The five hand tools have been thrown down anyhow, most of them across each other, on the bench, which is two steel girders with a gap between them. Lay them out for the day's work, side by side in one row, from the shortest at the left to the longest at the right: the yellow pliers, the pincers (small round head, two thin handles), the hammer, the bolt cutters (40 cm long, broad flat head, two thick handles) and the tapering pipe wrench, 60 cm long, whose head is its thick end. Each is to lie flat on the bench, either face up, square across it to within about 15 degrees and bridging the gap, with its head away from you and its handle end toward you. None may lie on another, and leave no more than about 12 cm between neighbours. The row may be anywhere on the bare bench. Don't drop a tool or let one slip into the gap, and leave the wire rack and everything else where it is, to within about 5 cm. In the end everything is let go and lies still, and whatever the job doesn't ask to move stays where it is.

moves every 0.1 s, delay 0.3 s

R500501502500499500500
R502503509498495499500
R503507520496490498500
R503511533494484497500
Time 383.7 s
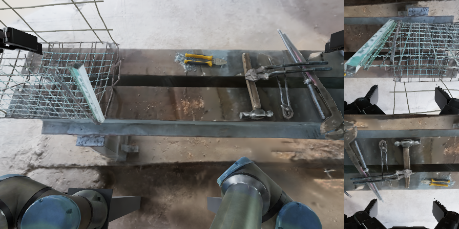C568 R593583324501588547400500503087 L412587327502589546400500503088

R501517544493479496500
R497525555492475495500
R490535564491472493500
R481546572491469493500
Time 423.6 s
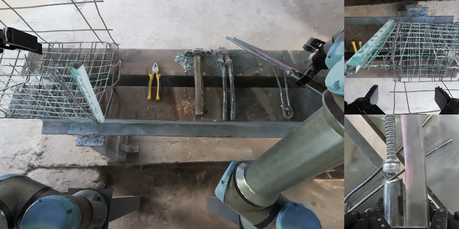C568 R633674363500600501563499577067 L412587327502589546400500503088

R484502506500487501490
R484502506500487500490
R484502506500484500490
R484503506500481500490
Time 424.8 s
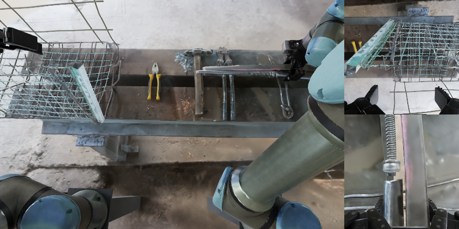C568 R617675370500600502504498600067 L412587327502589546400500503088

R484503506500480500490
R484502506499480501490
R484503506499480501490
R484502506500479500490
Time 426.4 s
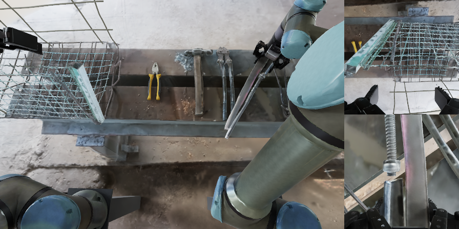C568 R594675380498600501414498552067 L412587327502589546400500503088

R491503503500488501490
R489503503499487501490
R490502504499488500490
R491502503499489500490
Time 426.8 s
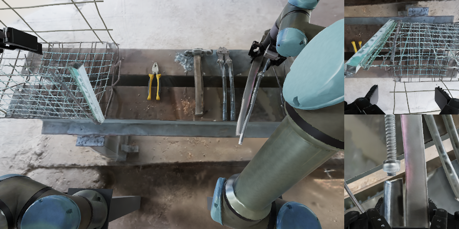C568 R591675382498600501407498537067 L412587327502589546400500503088

R491503503500489500490
R492503502500491500490
R493503502500491500490
R493502502499492500490
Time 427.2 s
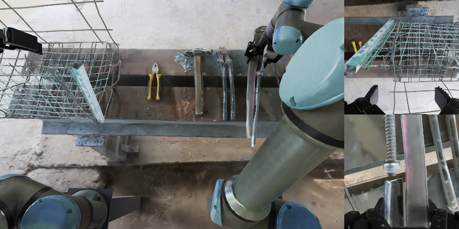C568 R588675383498600500403498523067 L412587327502589546400500503088

R494502502499493500490
R494502502500494500490
R495503501500494501490
R495502501500494501490
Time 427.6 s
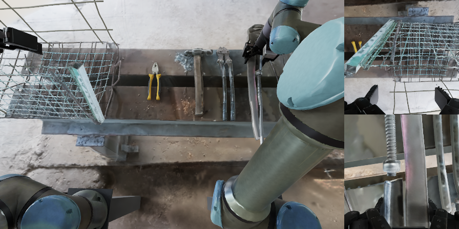C568 R586675384498600500401498515067 L412587327502589546400500503088

R495503500499495501490
R496502500499497500490
R496502501
R496502500500498500490
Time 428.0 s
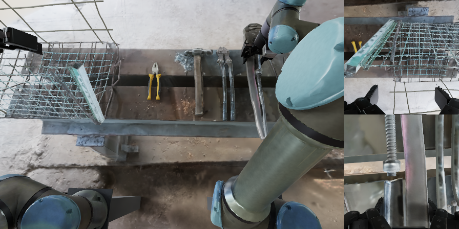C568 R585676384497600500400497507067 L412587327502589546400500503088

R496502501
R497503500500498500490
R496502501499498500490
R497502501
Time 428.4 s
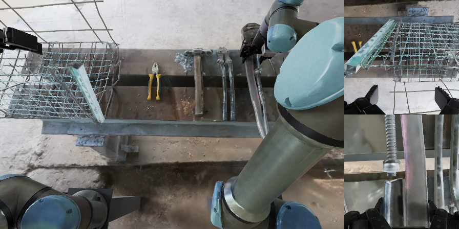C568 R584676385497600500400497505067 L412587327502589546400500503088

R496502501499498500490
R497502500
R496502500500498500490
R497502500
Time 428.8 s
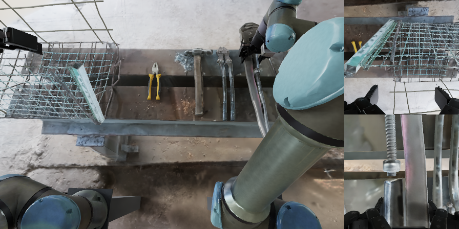C568 R583676385498600499400498503067 L412587327502589546400500503088

R497503500500498500490
R497502500
R498502500
R499502499
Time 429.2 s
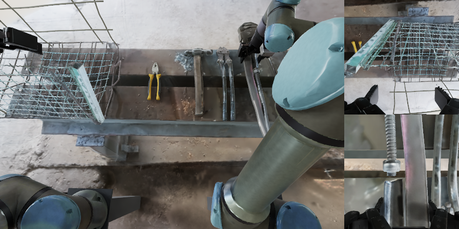C568 R582676386498600500400498502067 L412587327502589546400500503088

R499503499
R499503499
R499502499
hold
hold
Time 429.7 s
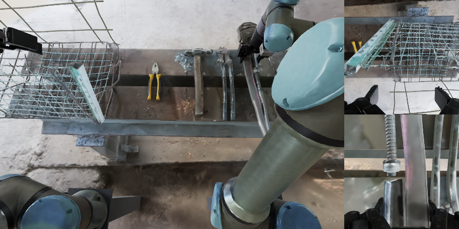C568 R582676386498600500400498501067 L412587327502589546400500503088

R500513500
R501535500
R501544499
R501528499
R501508500
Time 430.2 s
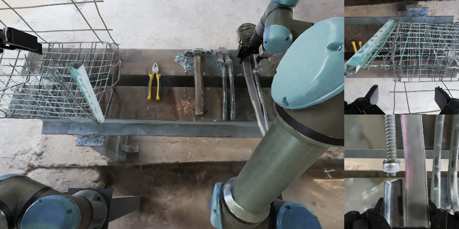C568 R582681386498600500400498501067 L412587327502589546400500503088

hold
hold
hold
R501500501500500501517
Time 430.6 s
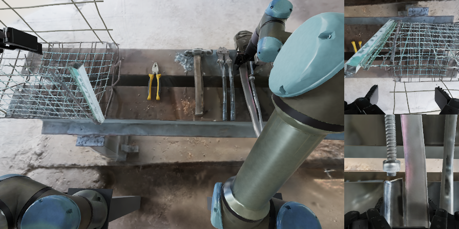C568 R582688385498600499400498501067 L412587327502589546400500503088

R500501500500500501517
R500495500500500501517
R499489499500500500511
R500484499
R500483500
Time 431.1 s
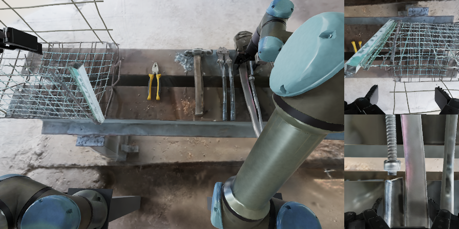C568 R582688386497600500400497501084 L412587327502589546400500503088

R499484499
R499483499
R499483499499500500478
R500483500499500500478
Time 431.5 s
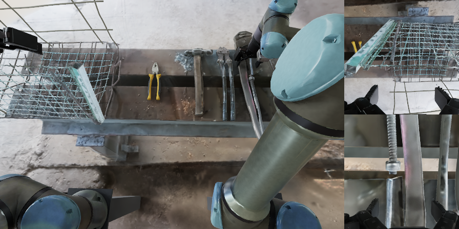C568 R582682386497600500400497501084 L412587327502589546400500503088

R499490500500500500480
R499496499
hold
hold
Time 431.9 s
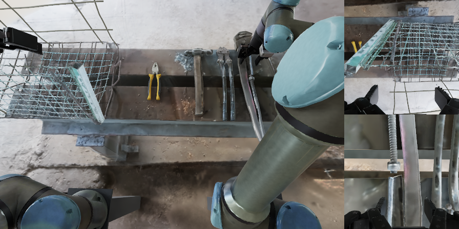C568 R582676386497600499400497501062 L412587327502589546400500503088

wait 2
R514497490
R548490466500502499500
R584484433500504499500
R598482409500505498500
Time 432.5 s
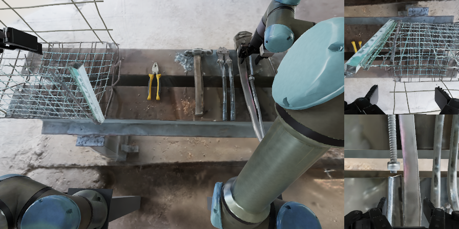C568 R582676385497600500400497501062 L412587327502589546400500503088

R584486406500504498500
R554492430500503498500
R523497466
R506500492
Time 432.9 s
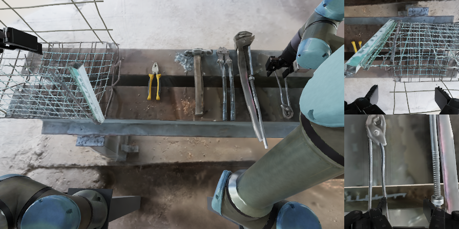C568 R616670353499600500400499507062 L412587327502589546400500503088

hold
hold
hold
R501513500
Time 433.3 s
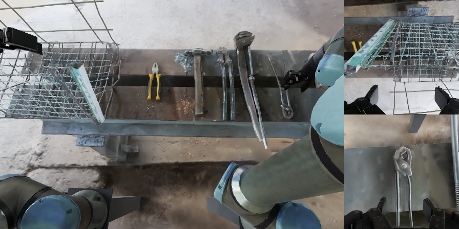C568 R620670348500600500400500508062 L412587327502589546400500503088

R501539501
R500561498
R498557497
R498530497
R499509499
hold
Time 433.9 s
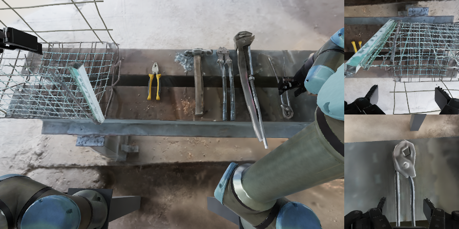C568 R619687348500600500400500508062 L412587327502589546400500503088

hold
hold
R500500499500500500460
R500500499500500500460
R500500499500500500460
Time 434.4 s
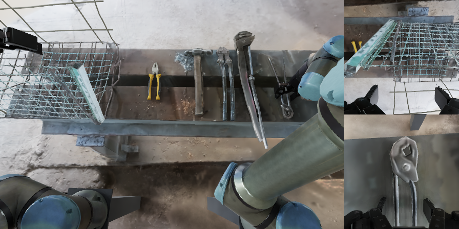C568 R619688348500600500400500508061 L412587327502589546400500503088

R501499500500500500460
R500500500500500500464
R500500500500500500463
R500494500500500500463
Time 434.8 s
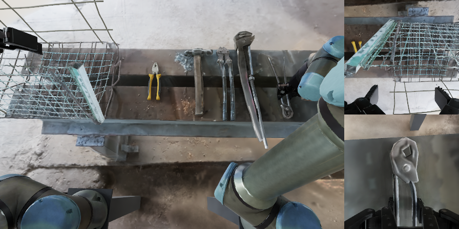C568 R619688348500600500400500508036 L412587327502589546400500503088

R500488500
R501483501
R501482502
R501485501
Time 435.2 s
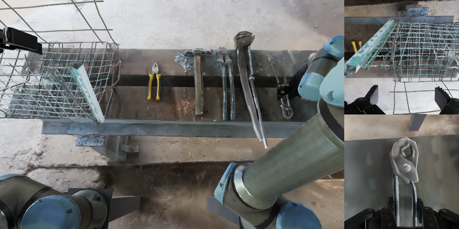C568 R619686347500600499400500508036 L412587327502589546400500503088

R501485501
R501484501
R501482502
R501482501
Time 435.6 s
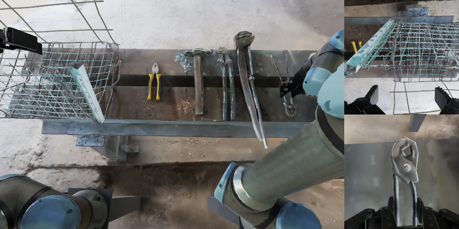C568 R619681347500600499400500508036 L412587327502589546400500503088

R501485501
R501491501501489500490
R501496501501479500490
R500499501501461500490
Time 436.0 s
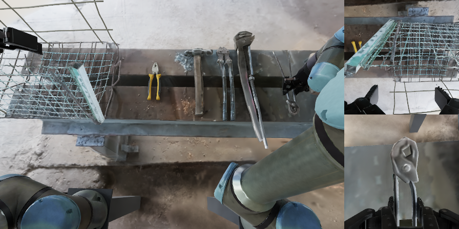C568 R619676348500600499400500508036 L412587327502589546400500503088

R500499500500451500490
R500499500500443500490
R500499501500443500490
R500499501500443500490
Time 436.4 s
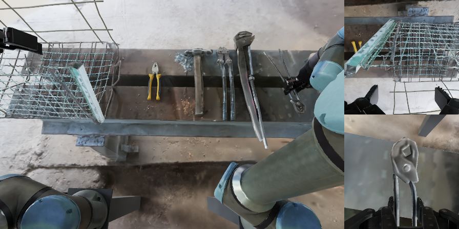C568 R619675347500600500409500458036 L412587327502589546400500503088

R500499501500443500490
R500499501500443500490
R501499501501443500490
R500499501500453500490
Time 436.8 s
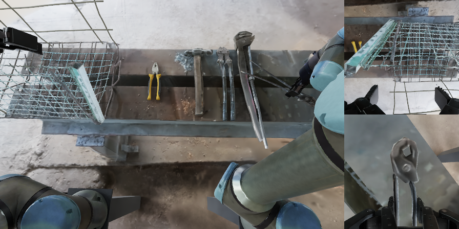C568 R619675347500600499452499412036 L412587327502589546400500503088

R500499501500464500490
R500499501500482500490
R500500501500492500490
hold
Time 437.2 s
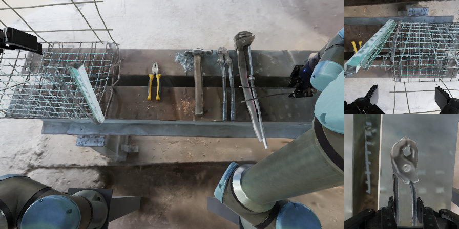C568 R619675347500600499515499401036 L412587327502589546400500503088

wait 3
R496499505500498500490
R485498516500493500490
R467497532500484500490
R446496546500476500490
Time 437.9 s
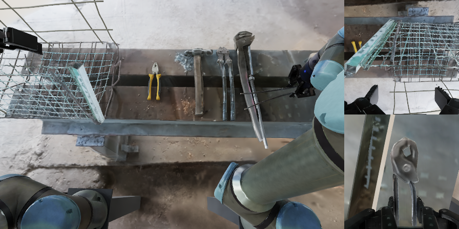C568 R619675348500600499519499402036 L412587327502589546400500503088

R425495556500469501490
R405495560500464501490
R388495558500460500490
R373496551500458500490
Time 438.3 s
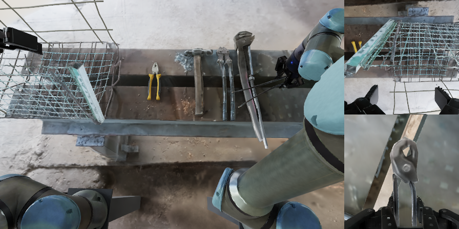C568 R602673363500600499544499410036 L412587327502589546400500503088

R362497540500458500490
R358498526500459500490
R361499512500461500490
R372500501500465500490
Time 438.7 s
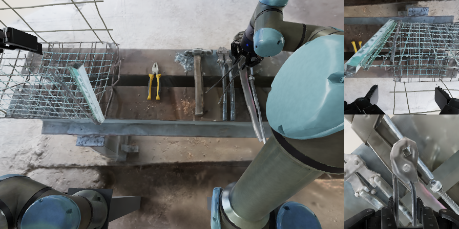C568 R551672383500600499587500450036 L412587327502589546400500503088

R390501493500471500490
R415500489500478500490
R447501491500486500490
R478500496500494500490
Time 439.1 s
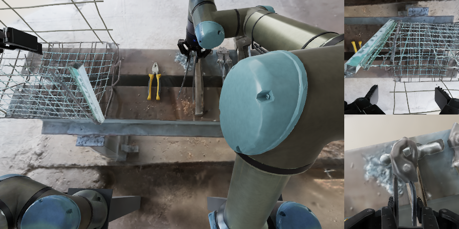C568 R506671383500600500600500490036 L412587327502589546400500503088

R495501499
hold
hold
hold
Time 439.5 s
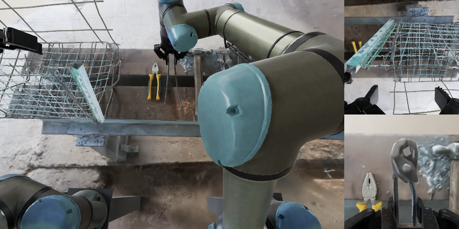C568 R496672382500600500600500499036 L412587327502589546400500503088

R500516501
R500547501
R500560499
R501540498
R501512499
hold
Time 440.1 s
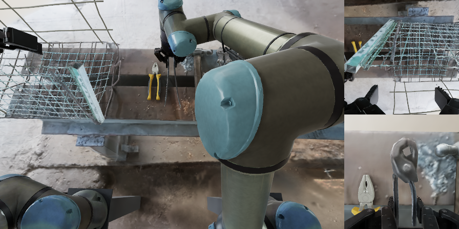C568 R496686382500600500600500499036 L412587327502589546400500503088

hold
hold
R500501500500500500517
R500501500500500500517
R500501500500500500517
